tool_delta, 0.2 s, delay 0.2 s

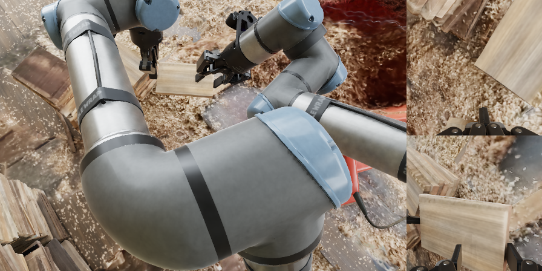R 8 697 428, -57 82 2, 82 57 1, 53. L -134 701 448, -2 97 -25, 9 25 96, 0. Camera 811, 0 93 37, 100 0 0

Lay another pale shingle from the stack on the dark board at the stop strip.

R498524486503492489499 L465492509500497490500
